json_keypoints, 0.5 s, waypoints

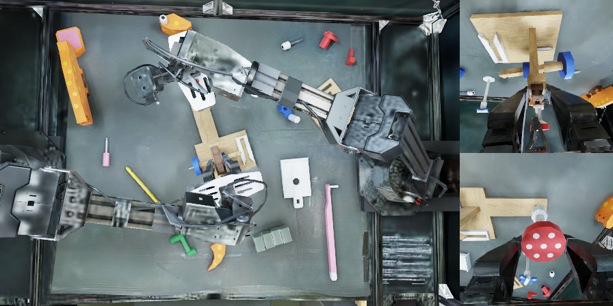R 201 44 139, 2 2 -100, 94 35 2, 51. L 28 -8 114, 49 13 -86, -30 95 -2, 22. Camera 10 10 846, 5 -6 -100, 1 -100 6
{"right": {"points": [199.6, 41.8, 258.8, 168.3, 31.9, 138.1, 234.6, 56.3, 139.6]}, "left": {"points": [-29.8, -24.0, 217.3, 22.2, 12.2, 113.2, 34.7, -27.8, 114.0]}}

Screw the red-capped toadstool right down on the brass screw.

{"right": {"points": [200.0, 46.1, 246.3, 169.5, 60.5, 126.3, 231.4, 34.4, 126.2]}, "left": {"points": [-26.9, -25.5, 211.2, 27.2, 2.7, 107.4, 33.4, -16.3, 107.4]}}
